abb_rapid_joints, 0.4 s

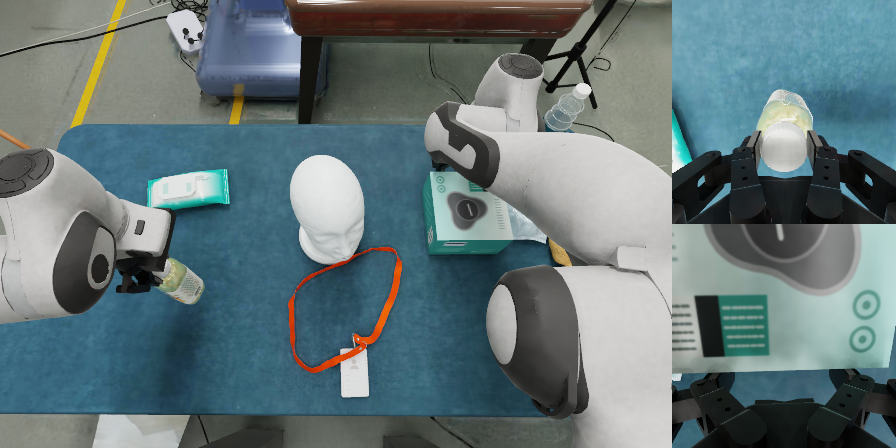R joints 1 42 -4 -91 4 132 128, 697 -271 72, 0 1 -100, -5 100 1, 85. L joints 5 -16 5 -152 2 136 54, 400 324 195, -1 -1 -100, -100 0 1, 40. Camera 214 -10 864, 39 2 -92, 5 -100 0
T_ROB_R: MoveAbsJ [1.1,41.5,-3.9,-91.2,4.0,132.4,127.8], vmax, fine, tool0;
T_ROB_R: g_MoveTo 84.9;
T_ROB_L: MoveAbsJ [5.2,-15.7,5.0,-151.6,1.6,135.6,54.1], vmax, fine, tool0;
T_ROB_L: g_MoveTo 39.7;

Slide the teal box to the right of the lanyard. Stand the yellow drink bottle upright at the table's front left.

T_ROB_R: MoveAbsJ [1.4,34.0,-3.7,-104.3,3.4,138.2,124.9], vmax, fine, tool0;
T_ROB_L: MoveAbsJ [9.3,-29.7,7.7,-161.8,5.3,133.0,57.7], vmax, fine, tool0;
T_ROB_L: g_MoveTo 0.4;
